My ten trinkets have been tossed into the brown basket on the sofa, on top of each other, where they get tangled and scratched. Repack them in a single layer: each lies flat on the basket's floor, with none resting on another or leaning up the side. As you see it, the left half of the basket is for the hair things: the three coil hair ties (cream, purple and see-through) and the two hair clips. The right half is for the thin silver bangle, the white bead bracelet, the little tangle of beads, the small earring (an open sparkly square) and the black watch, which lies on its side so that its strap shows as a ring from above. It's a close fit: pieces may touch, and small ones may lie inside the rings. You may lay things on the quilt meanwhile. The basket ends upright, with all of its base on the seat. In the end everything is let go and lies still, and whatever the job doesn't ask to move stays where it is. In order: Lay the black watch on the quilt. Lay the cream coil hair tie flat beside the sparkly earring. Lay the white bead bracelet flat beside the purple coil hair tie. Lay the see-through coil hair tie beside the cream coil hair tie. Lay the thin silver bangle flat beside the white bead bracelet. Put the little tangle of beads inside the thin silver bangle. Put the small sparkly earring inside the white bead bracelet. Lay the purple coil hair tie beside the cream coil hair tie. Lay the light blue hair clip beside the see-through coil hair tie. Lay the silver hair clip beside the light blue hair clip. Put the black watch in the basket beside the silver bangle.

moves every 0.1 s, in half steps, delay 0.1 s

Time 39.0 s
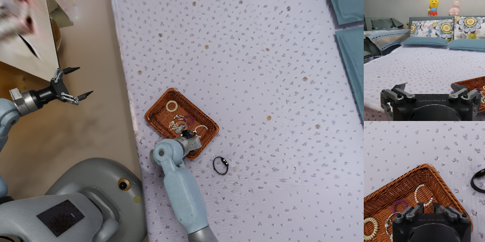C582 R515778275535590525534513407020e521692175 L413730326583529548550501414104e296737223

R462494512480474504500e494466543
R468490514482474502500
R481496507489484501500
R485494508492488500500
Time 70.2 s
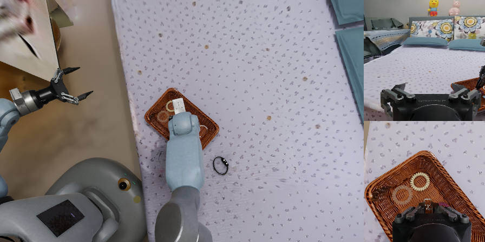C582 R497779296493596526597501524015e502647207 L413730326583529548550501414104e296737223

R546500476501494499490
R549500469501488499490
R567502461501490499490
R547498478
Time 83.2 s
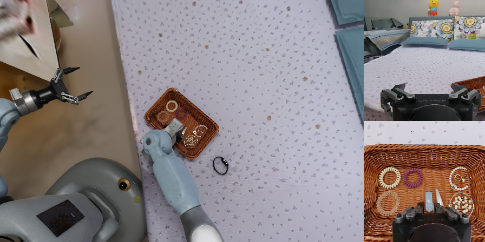C582 R495789284522594525576500435020e517685190 L413730326583529548550501414104e296737223

R504500501500500500486
R503500500500500500491
R503500500500500500495
R503500500500502500495
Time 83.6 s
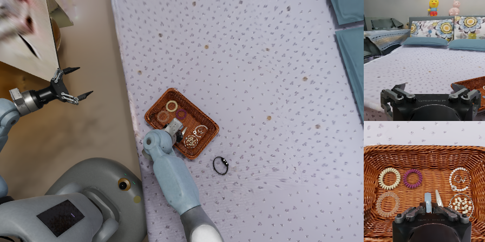C582 R496789284522594526576500435011e517685190 L413730326583529548550501414104e296737223

R503500500500502500495
R503488500
R500476500
R500450503
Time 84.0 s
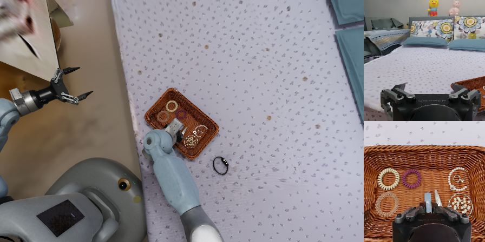C582 R496789284522594525575500434011e517685189 L413730326583529548550501414104e296737223

R497430503
R500450506e506494487
R499482504e502508491
R496504496
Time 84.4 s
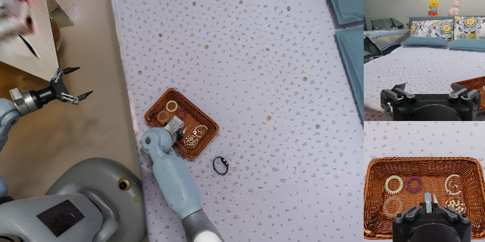C582 R496778284523594526575500434011e518681188 L413730326583529548550501414104e296737223

hold
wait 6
R478500515
R456502528
R451514534
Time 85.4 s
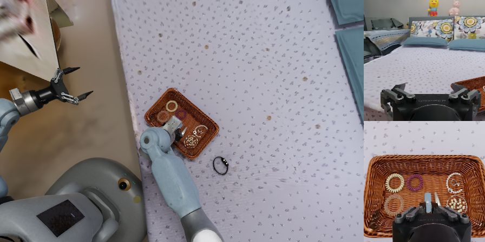C582 R493779285523594525576499434011e518682190 L413730326583529548550501414104e296737223

R467524524
R478526518
R481522515
R486516509
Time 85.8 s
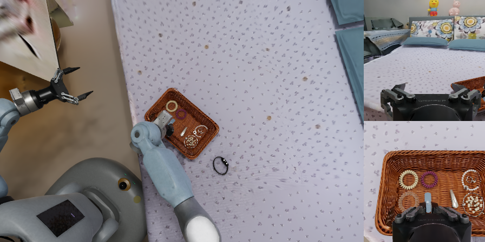C582 R486782290522594525576500435011e514685196 L413730326583529548550501414104e296737223

R496516504
R501518501
R501520501
R499518501
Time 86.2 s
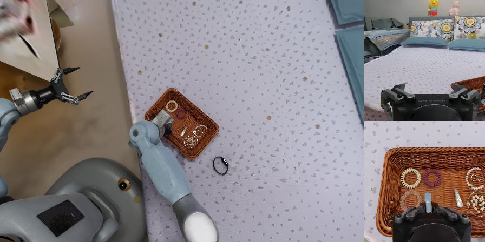C582 R485785291522594525576500435011e513687198 L413730326583529548550501414104e296737223

R501518501
R501518501
R501512501
R499506501
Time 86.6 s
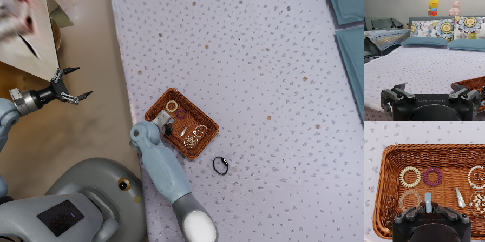C582 R485788291522594525576500435011e513688199 L413730326583529548550501414104e296737223

hold
hold
hold
R500502500500500500514
R500502500500500500507
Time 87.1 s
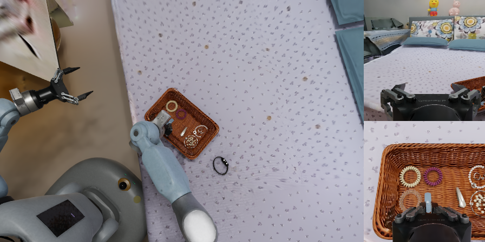C582 R485788291522594525576500435012e513689199 L413730326583529548550501414104e296737223

R500496500500500500505
R500492500
R500470500500500500504
R500450500
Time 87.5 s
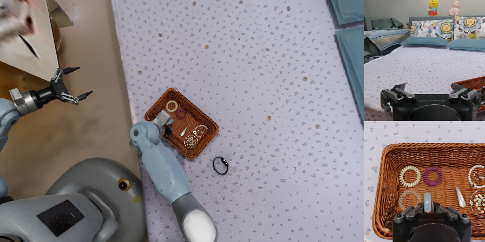C582 R485788291522594525575499434019e513688198 L413730326583529548550501414104e296737223

R521446486503492500500
R538456470503486500500
R535472473500490500500
R524488476500490500500e516498461
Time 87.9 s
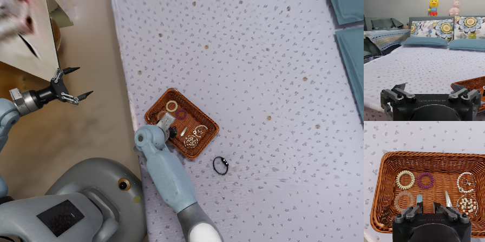C582 R489780288521594527578500438022e516683192 L413730326583529548550501414104e296737223

R523496475500488500500e516504458
R528500472500492500500
R517498481500492500500
R513498482500494500500
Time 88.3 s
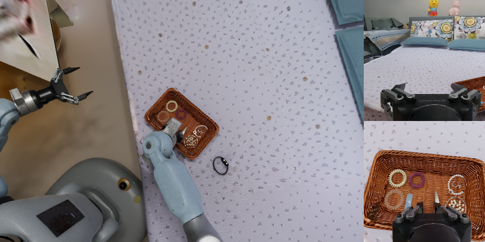C582 R495778283519594528583500444022e520683184 L413730326583529548550501414104e296737223

R512498487500494500500
R511498488
R512498489500496500500
R512496489
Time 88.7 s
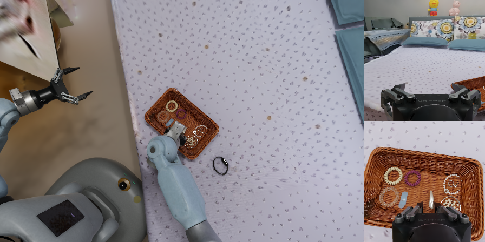C582 R498779280518594529584500446022e521682180 L413730326583529548550501414104e296737223

R511496488500496500500
R508498491
R504498496
Re501486501
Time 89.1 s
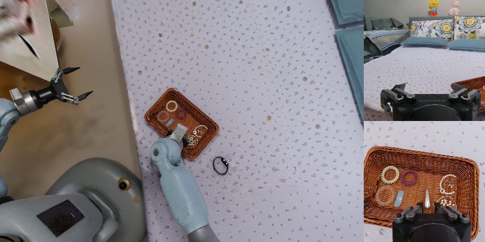C582 R500779278518594529585500448022e522681177 L413730326583529548550501414104e296737223

Re500486503
hold
hold
hold
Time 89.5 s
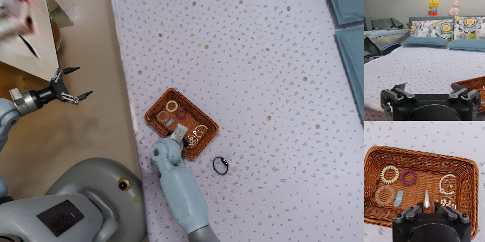C582 R500778278518594529585500448022e522681178 L413730326583529548550501414104e296737223

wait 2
R505524507
R508550515
R509560511
R510550507
R507530504
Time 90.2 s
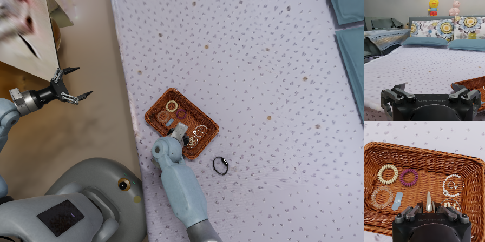C582 R500786281517594529586500449022e521684180 L413730326583529548550501414104e296737223

R506516500
R503506500500500500484
R503504500500500500484
R503502500500500500489
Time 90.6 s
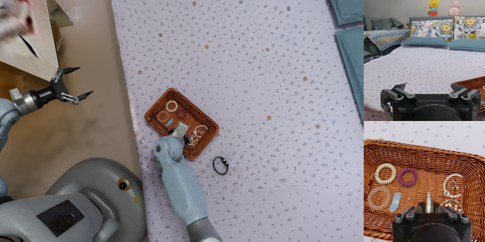C582 R501789281517594529586500449014e520685181 L413730326583529548550501414104e296737223

R504502498499500499495
R504502498499500499495
R501502499500500500495
R501490499
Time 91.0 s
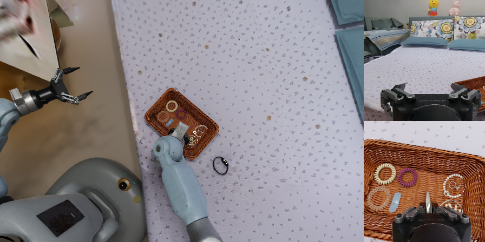C582 R501789281518594529586500449011e520685181 L413730326583529548550501414104e296737223

R501478499
R500450500
R499428504e505456494
R499446507e503466497
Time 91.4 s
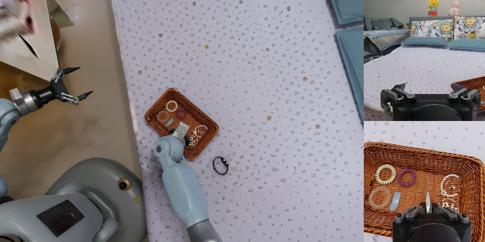C582 R501783280517594528586500448011e521683180 L413730326583529548550501414104e296737223

R500478506
hold
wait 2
R472500513500510500490
R449500524500520500490
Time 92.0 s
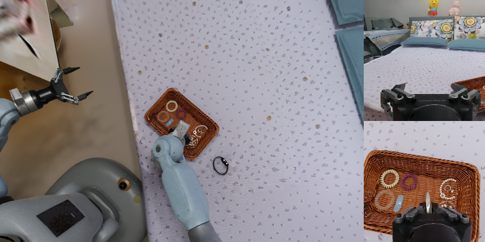C582 R501779281518594529585500447011e521679181 L413730326583529548550501414104e296737223

R452500524500512500490
R471510517500510500490
R477520517500514500490e487532529
R468524517501510501490e486534530
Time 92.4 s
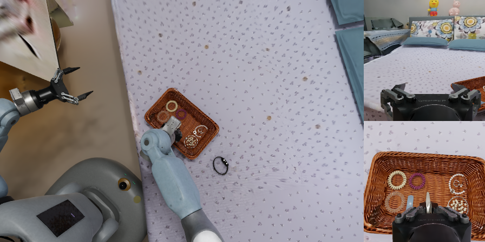C582 R493780285522594526579499438011e518681189 L413730326583529548550501414104e296737223

R475518515501508501490
R489516509
R496518504
R501518501
